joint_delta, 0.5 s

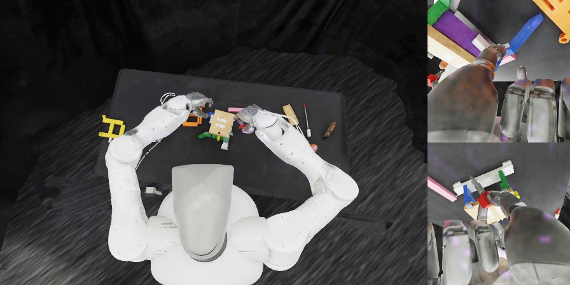R joints 59 -51 23 100 -109 34 -9, 468 -140 164, -5 8 -100, -96 -26 2, 8, tips -39 -87 193, -39 -101 194, -24 -78 98, -3 -82 92, 18 -87 80. L joints 85 -20 -29 56 -70 0 5, 577 19 89, -4 -34 -94, 97 -23 5, 36, tips -46 71 198, -46 117 198, -25 75 101, -5 78 96, 15 80 86. Camera 42 -27 1288, 30 1 -96, 2 -100 -1

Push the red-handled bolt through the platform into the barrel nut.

R488508521484543468546492t500500500r500500500 L494502499493499496504499l500500500
